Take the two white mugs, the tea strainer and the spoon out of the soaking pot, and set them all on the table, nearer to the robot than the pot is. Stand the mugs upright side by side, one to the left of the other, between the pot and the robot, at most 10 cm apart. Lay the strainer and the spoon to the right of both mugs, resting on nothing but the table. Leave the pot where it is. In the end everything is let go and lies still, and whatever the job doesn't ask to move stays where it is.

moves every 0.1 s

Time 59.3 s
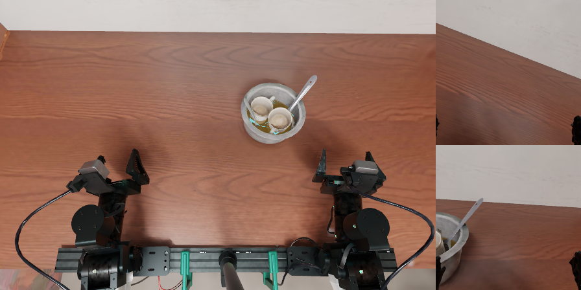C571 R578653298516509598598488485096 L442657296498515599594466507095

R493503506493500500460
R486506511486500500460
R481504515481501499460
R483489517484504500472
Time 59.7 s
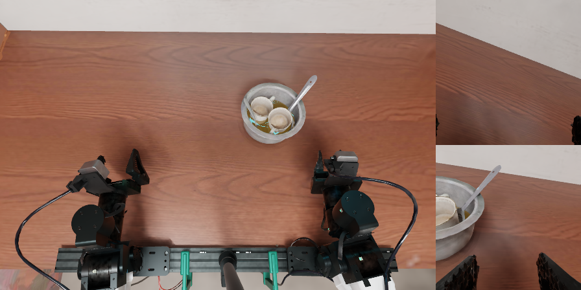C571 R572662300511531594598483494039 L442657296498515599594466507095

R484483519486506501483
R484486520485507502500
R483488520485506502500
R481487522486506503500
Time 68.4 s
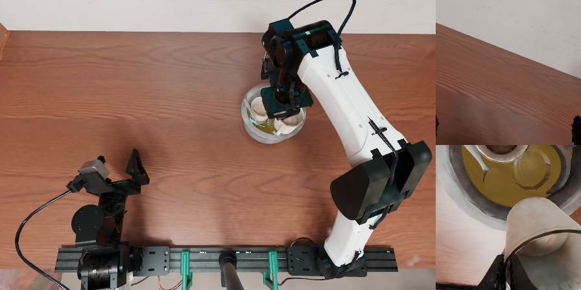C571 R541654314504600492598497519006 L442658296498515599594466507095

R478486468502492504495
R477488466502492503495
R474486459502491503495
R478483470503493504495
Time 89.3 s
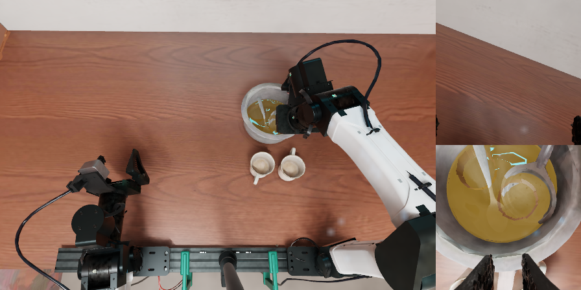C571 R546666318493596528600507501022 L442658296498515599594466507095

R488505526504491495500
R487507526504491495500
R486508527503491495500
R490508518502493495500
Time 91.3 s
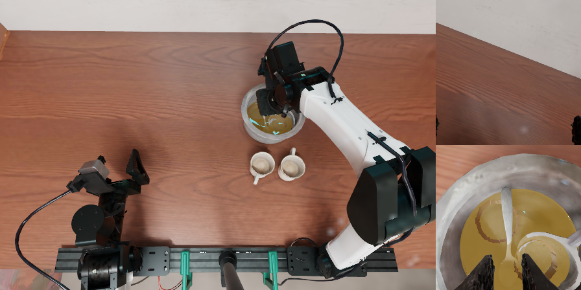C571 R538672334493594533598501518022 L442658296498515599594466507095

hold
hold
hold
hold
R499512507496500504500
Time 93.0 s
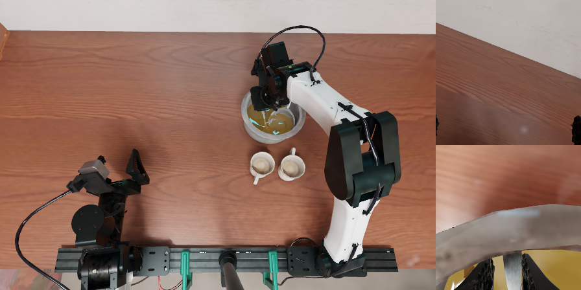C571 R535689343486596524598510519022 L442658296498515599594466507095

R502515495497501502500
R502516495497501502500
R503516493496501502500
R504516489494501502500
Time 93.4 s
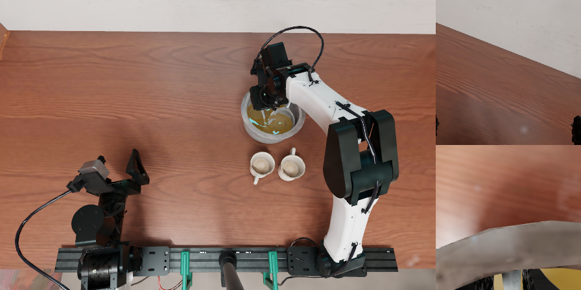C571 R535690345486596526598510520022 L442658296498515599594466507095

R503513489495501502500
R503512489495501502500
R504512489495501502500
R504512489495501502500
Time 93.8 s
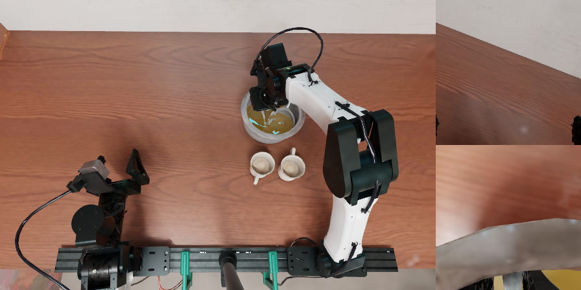C571 R535691344485596525598510520022 L442658296498515599594466507095

R504511491495501501500
R503507494497501501500
R503504496
R503501498
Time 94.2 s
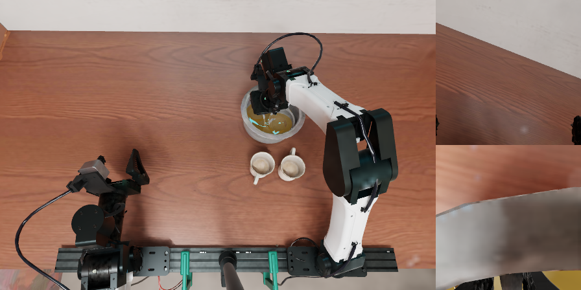C571 R535693342484596521597512519022 L442658296498515599594466507095

R502499500
R501498501
hold
hold
hold
R500498501
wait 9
R500498501500500500478
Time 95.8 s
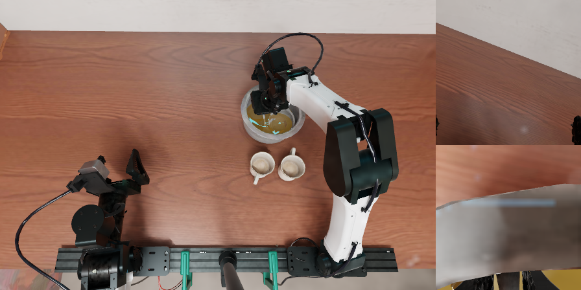C571 R536694342484596521598512518017 L442658296498515599594466507095

R500499500500500500478
R499498500500500500488
R499498500500500500488
R499498500500500500488
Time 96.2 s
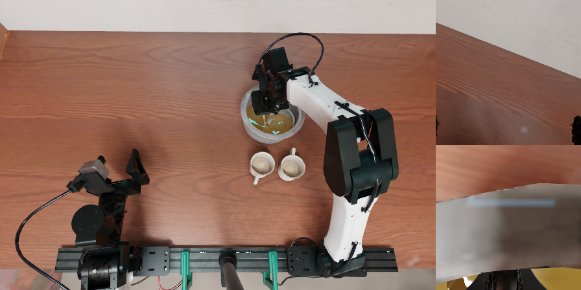C571 R536694342485596521598512518012 L442658296498515599594466507095

R499498500
R499498501
R499498501
R499498501
R499498502
R499498502
R499498502
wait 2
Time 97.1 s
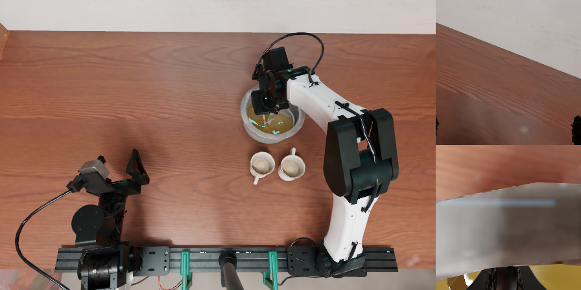C571 R536693342485597521598512518012 L442658296498515599594466507095

R500492496506499501490
R500484490511499502490
R501475489518500504490
R501470491521500504490
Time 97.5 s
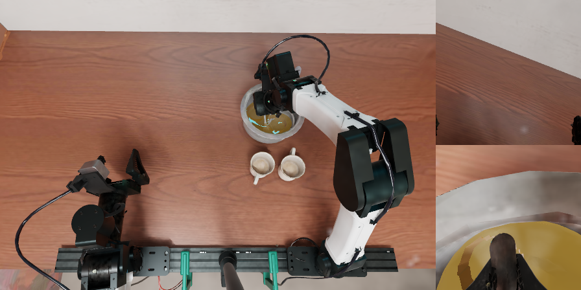C571 R536688343480591536597513520012 L442658296498515599594466507095

R500471495521500503490
R498475497520500503490
R498465501515500502490
R498453502510500500490
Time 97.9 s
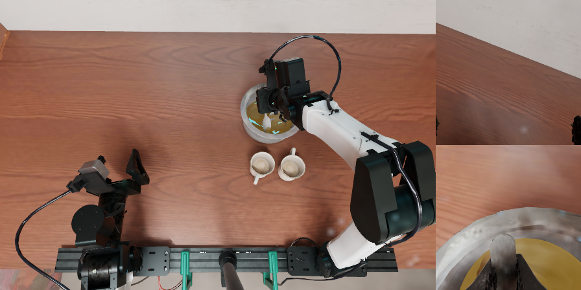C571 R535679346476580555597513522012 L442658296498515599594466507095

R498439507505501499490
R497426516503502499490
R507436507498504499490
R519456493492506499490
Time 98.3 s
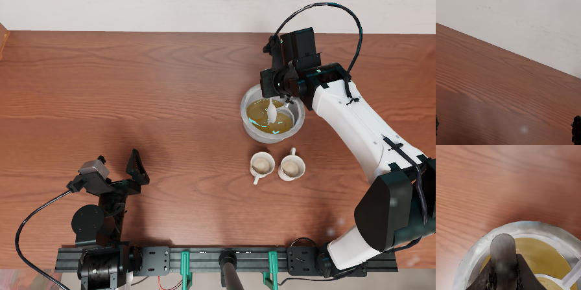C571 R536659345479584550597512520012 L442658296498515599594466507095

R519480489492506499490
R523492489495507500490
R527500484495507500490
R533505475492507499490
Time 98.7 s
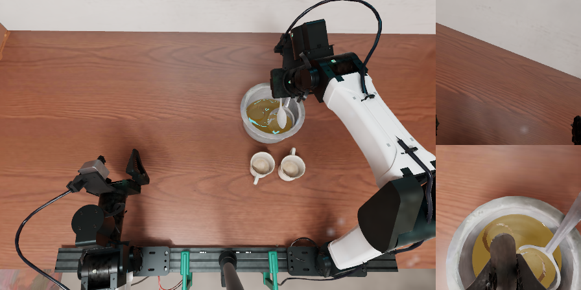C571 R543657340484589542599512512012 L442658296498515599594466507095

R527507477493506499490
R527512476493506499490
R530515473492506499490
R536517468490507499490
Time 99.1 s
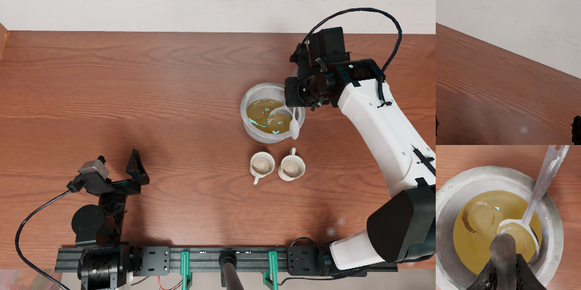C571 R552659332488593536599511503012 L442658296498515599594466507095

R528512475493505499490
R525512475493504499490
R526515471491504499490
R532517466489505499490
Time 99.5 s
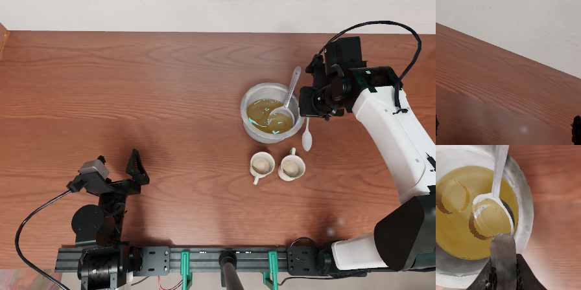C571 R561662325492596528599510495012 L442658296498515599594466507095

R525514473492504500490
R523516474492503500490
R524520471490504500490
R528524466488505500490
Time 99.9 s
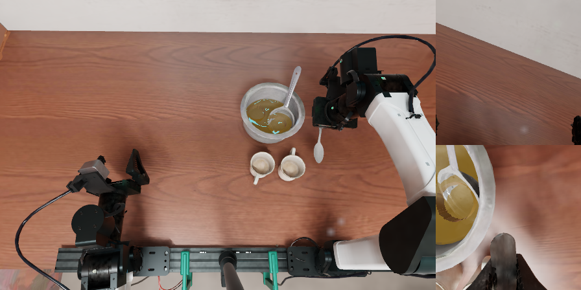C571 R569666317494598519599508486012 L442658296498515599594466507095

R521520473491503500490
R517526478493502500490
R515533480495501500490
R517541479494502500490
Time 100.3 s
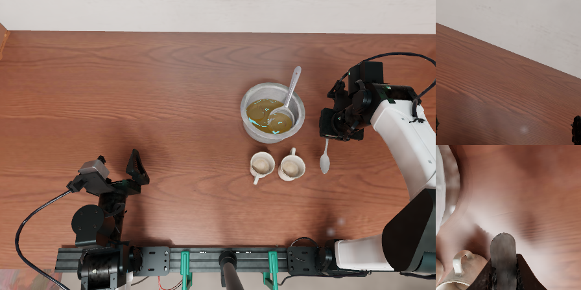C571 R575673311495599513598507481012 L442658296498515599594466507095

R512532482495500500490
R509535485495500499490
R508540487495500499490
R508544484493501500490
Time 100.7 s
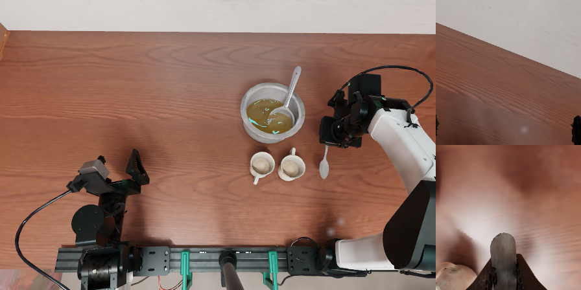C571 R578681310495599512598507479012 L442658296498515599594466507095

R507538483492501500490
R505532485493500500490
R504529488495499500490
R504529487495499500490
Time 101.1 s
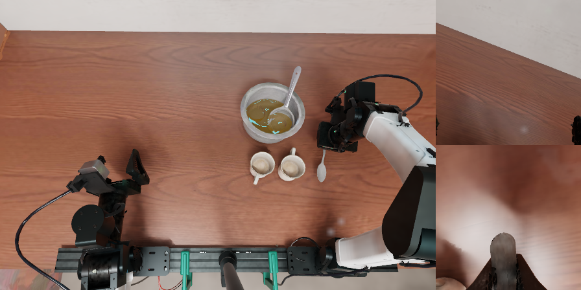C571 R579688309495599510597507478012 L442658296498515599594466507095

R503527485494499500490
R503523486494499500490
R503521487495499500490
R503522488496499500490
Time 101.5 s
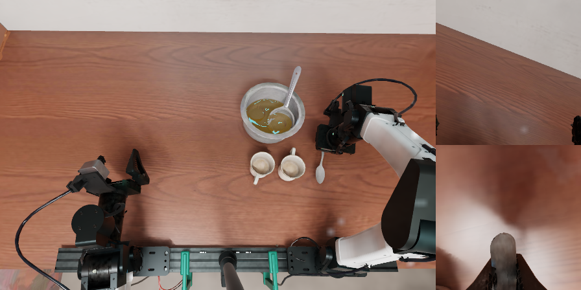C571 R579691309495599509597507478012 L442658296498515599594466507095

R502522487496499500490
R502523486495499500490
R502520486495499500490
R502517487495499500490
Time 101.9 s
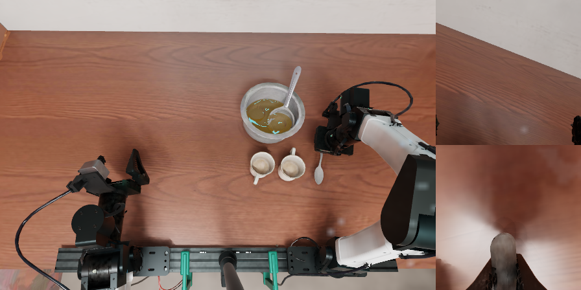C571 R579694308495599509597507478012 L442658296498515599594466507095

R502514487495499500490
R502514488496499500490
R502513488496499500490
R502513488496499500490
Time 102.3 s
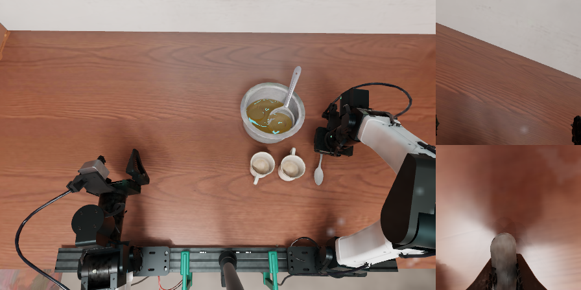C571 R579695308495599509597507478012 L442658296498515599594466507095

R501511489496499500490
R501506494
R501503498
hold
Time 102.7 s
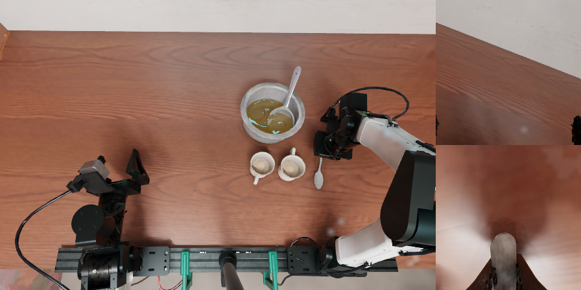C571 R579697305495600505597506479012 L442658296498515599594466507095

hold
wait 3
R500500500500501500515
R500500500500501500514
R500500500500501500512
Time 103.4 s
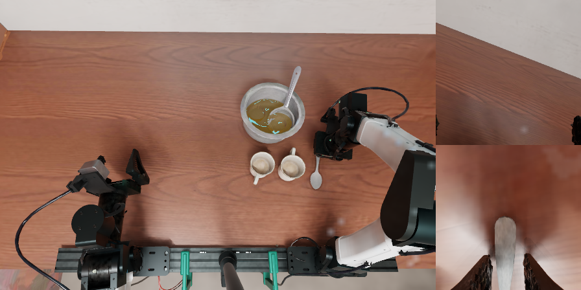C571 R579697305495600505598506479025 L442658296498515599594466507095

hold
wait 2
R500487503501500500500
R501474506503500499500
R501453507507502496500
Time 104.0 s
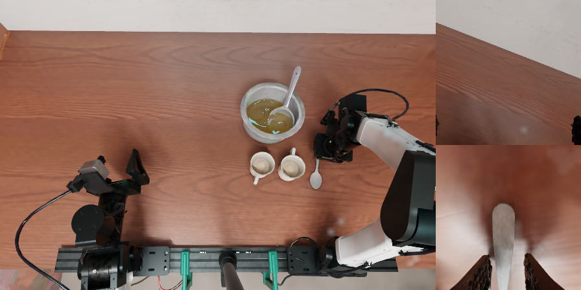C571 R579696302495600501597505478026 L442658296498515599594466507095

R502432514514503493500
R497423527519505489516
R490426534520505487516
R482446540517505488508
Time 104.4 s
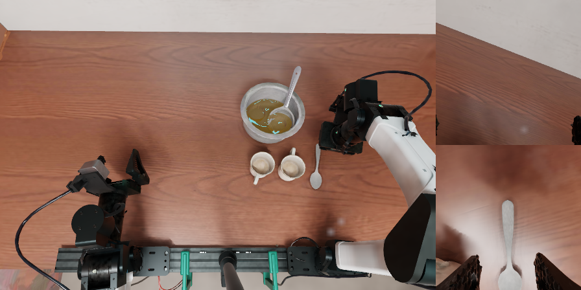C571 R578678308505599514597498475041 L442658296498515599594466507095

R481460542515506489500
R482469542513506491500
R482474543513506491500
R481476544513506491500
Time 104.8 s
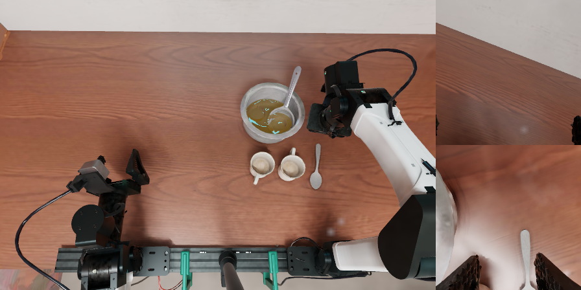C571 R572672320516596524595492471042 L442658296498515599594466507095

R480475545513506491500
R479475546514506491500
R479476546514506491500
R479477544514506492500
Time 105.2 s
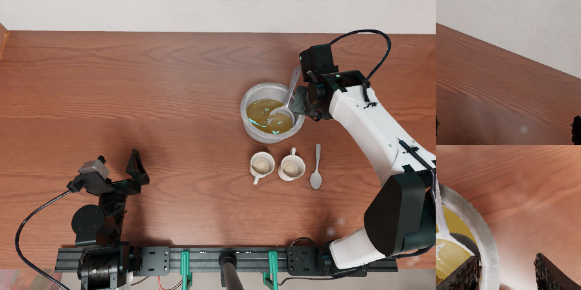C571 R566669333525591533593486466042 L442658296498515599594466507095

R480480542513505492500
R482482538512505493500
R483485533511504494500
R487485524509503496500
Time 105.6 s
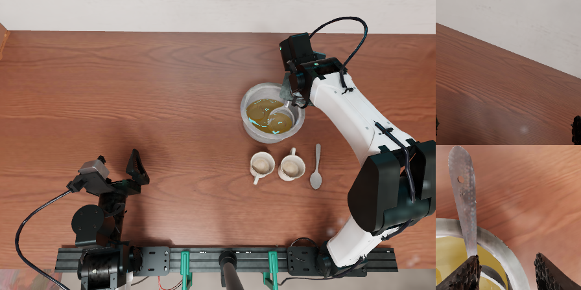C571 R562669343533586538591483462042 L442658296498515599594466507095

R488485521508502497500
R488485520508501497500
R487486520507501497500
R487488518507500498500
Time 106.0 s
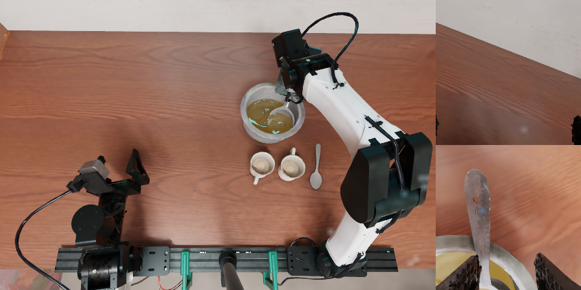C571 R560669347536584541589482459042 L442658296498515599594466507095

R488487515506500498500
R489487514506500499500
R488486515506500499500
R487487515506500498500
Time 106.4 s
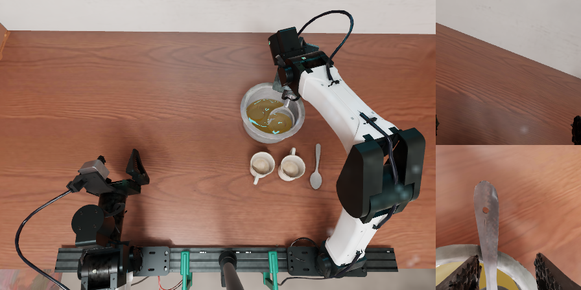C571 R559669350537583542589481458042 L442658296498515599594466507095

R487488514506500498500
R489488511505500499500
R491487509505500500500
R492486508505499500500
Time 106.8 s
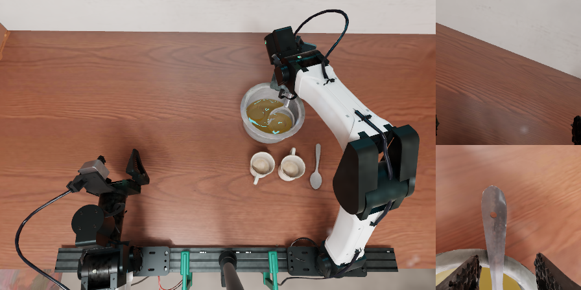C571 R558669351538582542588481458042 L442658296498515599594466507095

R492486508504499500500
R492486507504499500500
R492489506503499500500
R495495502
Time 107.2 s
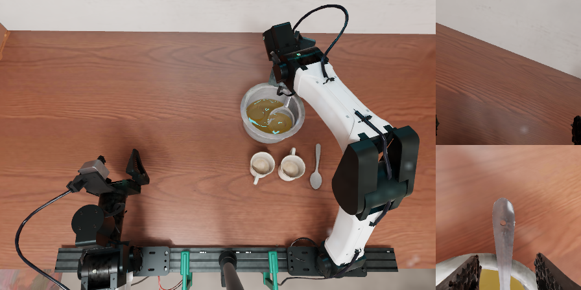C571 R556666353538580546589482458042 L442658296498515599594466507095

R498498500
hold
hold
hold
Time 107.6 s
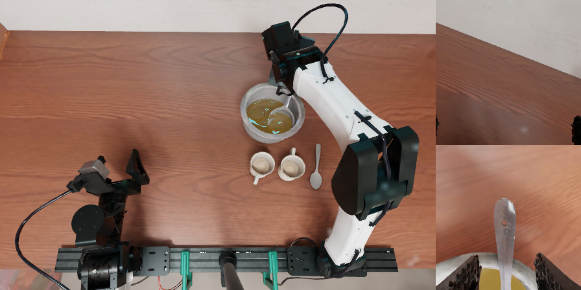C571 R556666353538580546589482458042 L442658296498515599594466507095

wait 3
R503507505500501500500
R506513509
R507515509500502500500
R508513509
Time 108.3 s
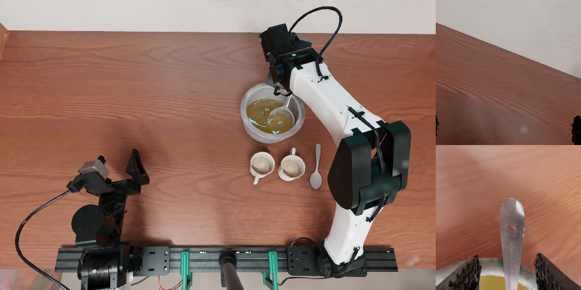C571 R556670355538581545589481458042 L442658296498515599594466507095

R509510509
R510508509501502500500
R512507508
R511504507
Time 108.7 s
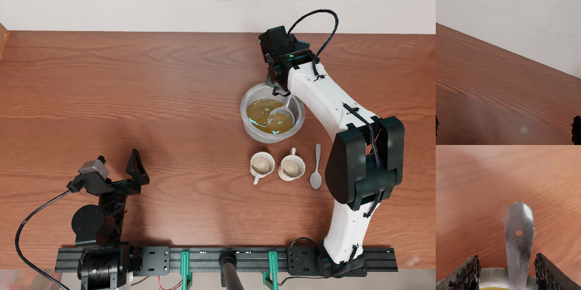C571 R556673356539581544588481457042 L442658296498515599594466507095

R511503507501502500500
R511504508
R511506508501503500500
R511505506
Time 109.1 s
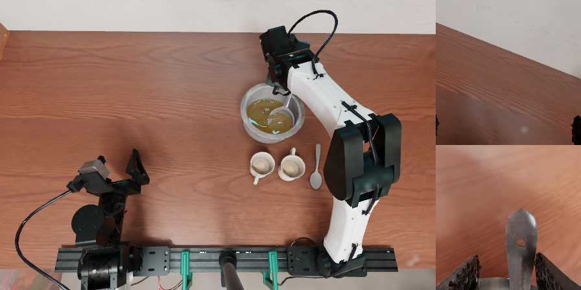C571 R557674358539581544588481457042 L442658296498515599594466507095

R511502505
R510500504
R510498504
R509499504
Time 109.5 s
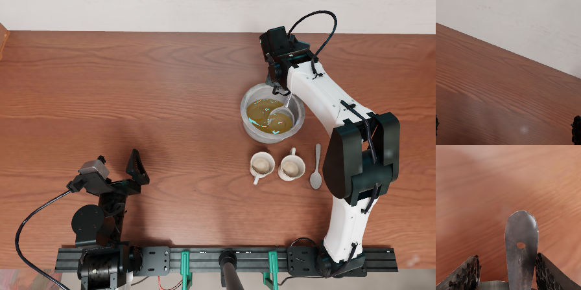C571 R557675358539581544588481456042 L442658296498515599594466507095

R509499504
R508499503
R504500501
hold
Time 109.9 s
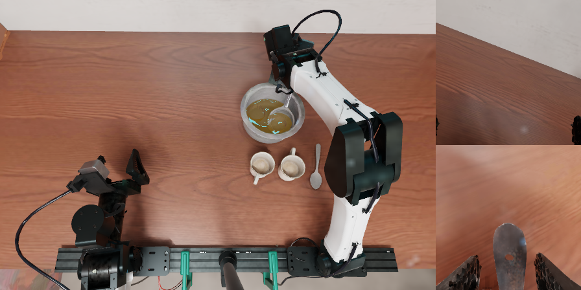C571 R559675359540580544587482454042 L442658296498515599594466507095

hold
hold
R500501500500499500460
R500500500500499500460
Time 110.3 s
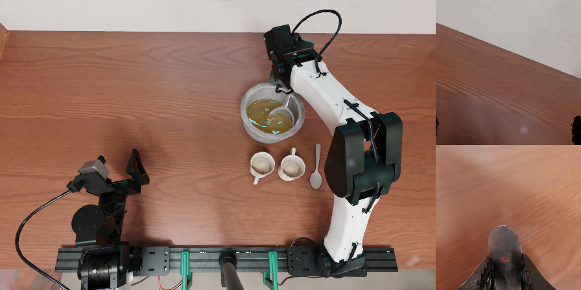C571 R559675359540580545587482454020 L442658296498515599594466507095

R500501499500499500481
R500501498499500500481
R500502498499500500481
R500502498
R500501498
R500501498
R500501498
R500501498
R500502498
R500501498
hold
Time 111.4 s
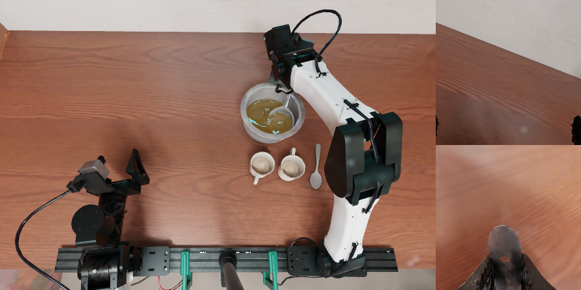C571 R559675359540580545587482454020 L442658296498515599594466507095

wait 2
R496489508501499501490
R491477518502499502490
R489467526500498508490
R488463530498497513490
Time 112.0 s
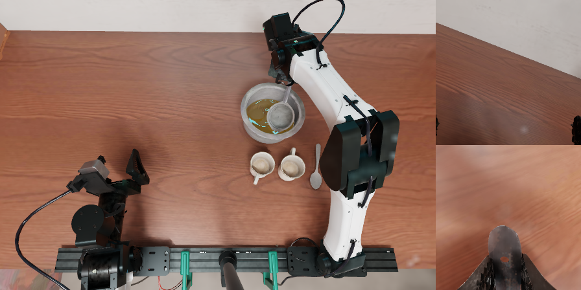C571 R558669362538583540588482456020 L442658296498515599594466507095

R492462519496497517490
R495462510496498518490
R500459493499497519490
R504456484503497520490
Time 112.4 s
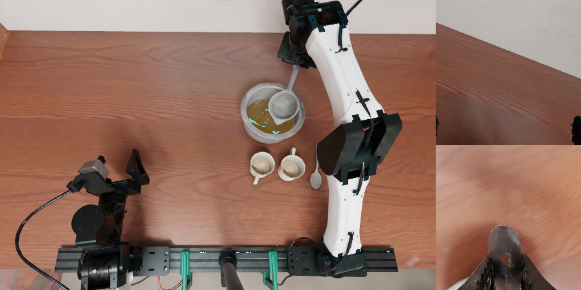C571 R559659362525591533589492456020 L442658296498515599594466507095

R510470472501496516490
R513476465500496513490
R513486464499495510490
R506492476499495508490
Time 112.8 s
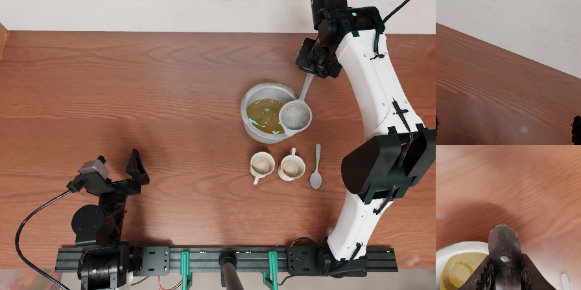C571 R565655351514595529590500456020 L442658296498515599594466507095

R507496476499495507490
R510498473499494507490
R515498467499494508490
R517495467500494508490
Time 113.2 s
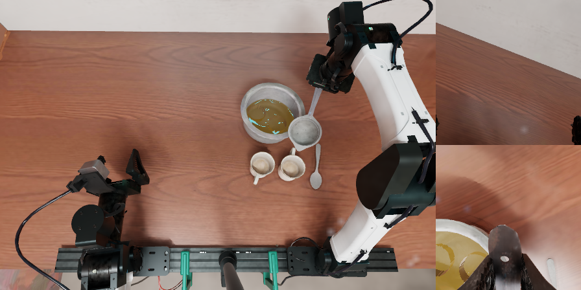C571 R571659341509597523591502458020 L442658296498515599594466507095

R516496467499494508490
R515498466499493508490
R515501467499493507490
R515501467499493507490
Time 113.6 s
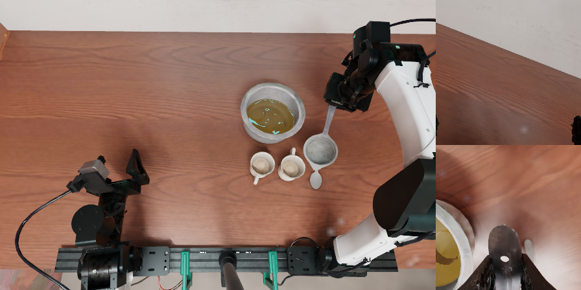C571 R579662328503599516592504460020 L442658296498515599594466507095

R514501468499493507490
R507497480501494506490
R507498478501494506490
R509500473499494507490
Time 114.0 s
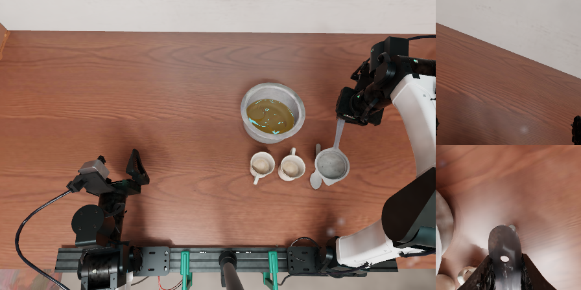C571 R584664319497599511592507463020 L442658296498515599594466507095

R514503466498494507490
R509500477500494505490
R506503477499494506490
R507507474498493507490
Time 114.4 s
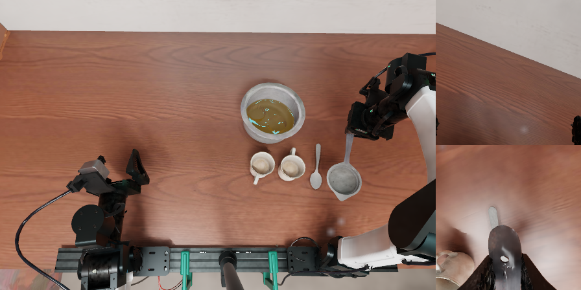C571 R589667311493600507593509464020 L442658296498515599594466507095

R512511468497494507490
R507506477499495506490
R504511483502495504490
R504519486504495504490
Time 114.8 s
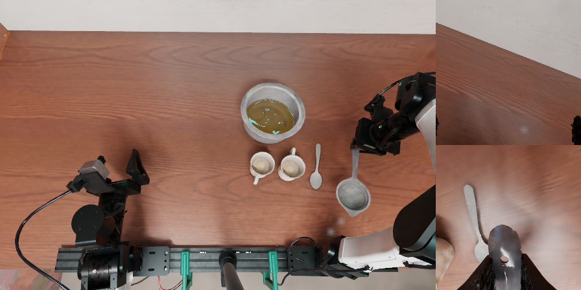C571 R594673301488599500593511466020 L442658296498515599594466507095

R507527482503496504490
R504517488503497503490
R501518491503496503490
R501520495503496503490
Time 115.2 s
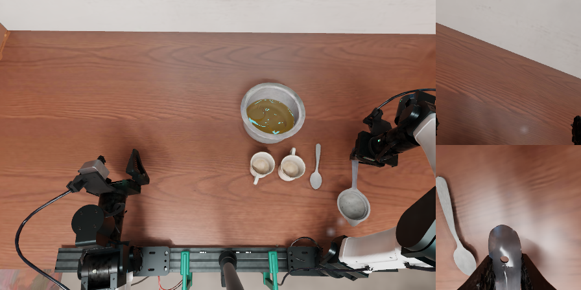C571 R597681296487599500594513468020 L442658296498515599594466507095

R501523492502497504490
R499519494501498504490
R497518496501498504490
R496517499501499503490
